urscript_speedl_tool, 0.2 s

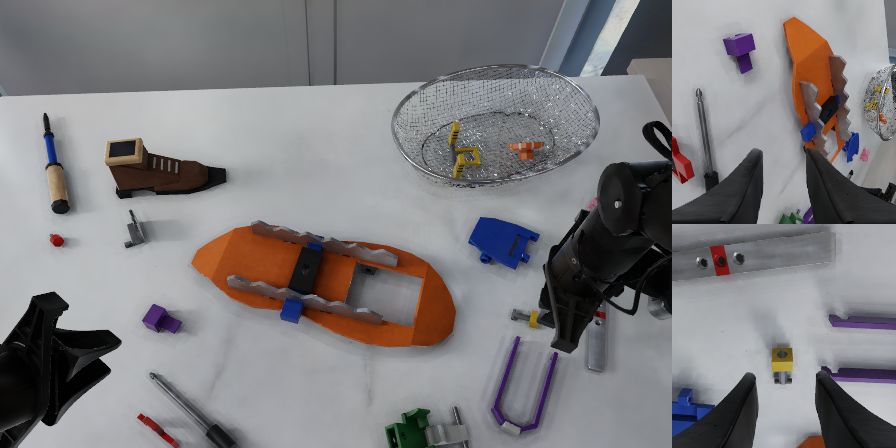R 251 582 279, -3 100 2, -37 1 -93, 35. L -222 493 185, 46 67 58, 42 -74 53, 27. Camera 643, 0 83 56, 100 0 0

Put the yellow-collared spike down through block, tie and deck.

speedl(in_tool([0.001, 0.004, 0.005, 0.00, 0.00, 0.00]), a=5) # right
rq_move(167) # right
speedl(in_tool([0.000, 0.000, 0.000, 0.00, 0.00, 0.00]), a=5) # left
rq_move(189) # left
